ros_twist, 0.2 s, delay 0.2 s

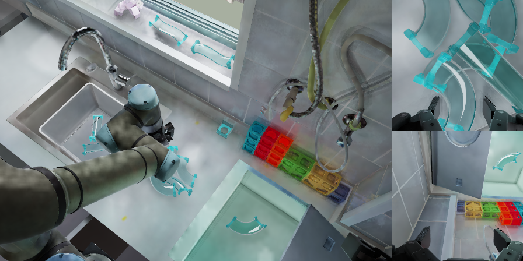R 377 -285 628, 48 -3 -87, 1 100 -3, 88. L 451 314 227, 1 0 -100, -90 44 -1, 62. Camera 166 -47 1156, 39 27 -88, 56 -83 0

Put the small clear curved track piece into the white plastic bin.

right_twist: {linear: {x: 0.000, y: 0.000, z: 0.000}, angular: {x: 0.00, y: 0.00, z: 0.00}}
right_gripper: {position: 0.088}
left_twist: {linear: {x: 0.000, y: 0.000, z: 0.000}, angular: {x: 0.00, y: 0.00, z: 0.00}}
left_gripper: {position: 0.058}
